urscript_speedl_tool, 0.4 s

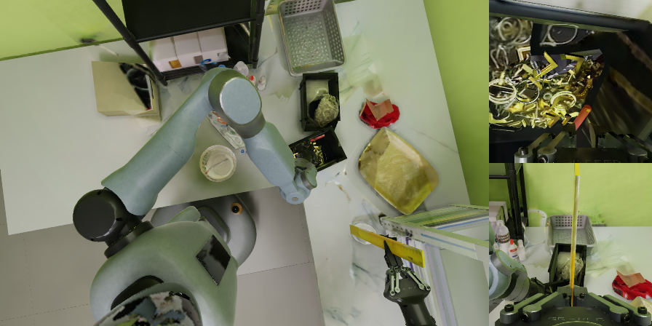R 343 651 -152, -12 50 86, 99 1 13, 3. L 256 1012 143, 36 76 54, -61 -25 76, 16. Camera 1052, 1 100 6, 100 -1 0

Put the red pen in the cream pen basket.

speedl(in_tool([0.000, 0.000, 0.000, 0.00, 0.00, 0.00]), a=5) # right
rq_move(255) # right
speedl(in_tool([0.015, -0.001, 0.013, 0.00, 0.00, 0.00]), a=5) # left
rq_move(217) # left
